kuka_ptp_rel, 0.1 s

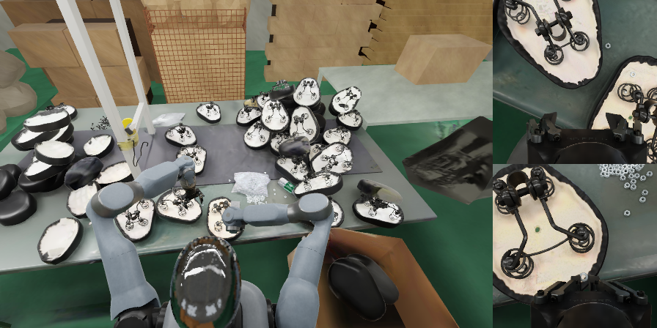R joints 39 65 -87 104 161 0 65, 481 -51 98, 31 -4 -95, -9 -100 1, 11. L joints 120 67 -72 -72 151 27 -66, 564 171 205, -3 -2 -100, 51 -86 0, 74. Camera -128 -61 1224, 70 -4 -71, -3 -100 2

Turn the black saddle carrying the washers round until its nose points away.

R: PTP_REL {A1 -0.43, A2 2.09, A3 0.67, A4 -0.70, A5 0.76, A6 1.69, A7 1.08}
R: GRIP(0.0)
L: PTP_REL {A1 -1.01, A2 -1.52, A3 0.77, A4 -1.35, A5 1.20, A6 -0.57, A7 0.65}
L: GRIP(75.2)
